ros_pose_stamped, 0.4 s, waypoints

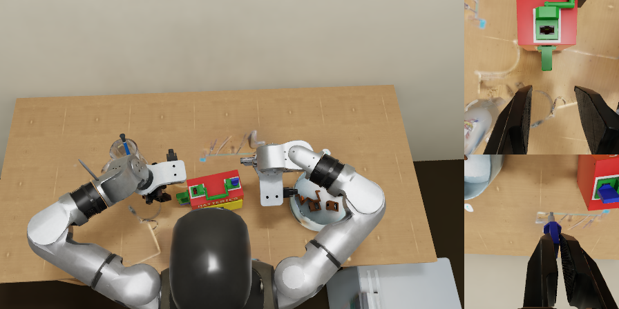R 277 -117 202, 25 -2 -97, -3 100 -3, 6. L 242 114 166, 5 -34 -94, -99 -16 1, 35. Camera -42 -15 1046, 39 -3 -92, -4 -100 1
right_pose: {position: {x: 0.2767, y: -0.1170, z: 0.2019}, orientation: {x: -0.016, y: 0.992, z: -0.011, w: 0.127}}
right_gripper: {position: 0.0057}
left_pose: {position: {x: 0.2423, y: 0.1145, z: 0.1661}, orientation: {x: 0.751, y: -0.638, z: 0.130, w: 0.116}}
left_gripper: {position: 0.0355}

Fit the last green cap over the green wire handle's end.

right_pose: {position: {x: 0.2599, y: 0.0063, z: 0.1912}, orientation: {x: -0.067, y: 0.993, z: 0.004, w: 0.096}}
right_gripper: {position: 0.0000}
left_pose: {position: {x: 0.2164, y: 0.1948, z: 0.1875}, orientation: {x: 0.708, y: -0.685, z: 0.119, w: 0.122}}
left_gripper: {position: 0.0364}
